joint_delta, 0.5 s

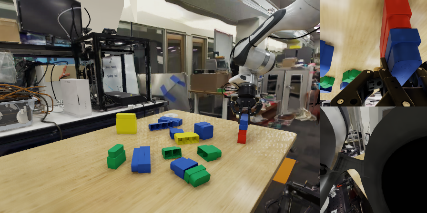R joints -56 60 29 -82 -7 103 -147, 501 -240 80, -30 55 -78, -89 -46 1, 31. Camera 106 499 316, 79 -58 -21, -59 -81 -1

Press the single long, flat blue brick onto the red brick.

R503508500512499500501469
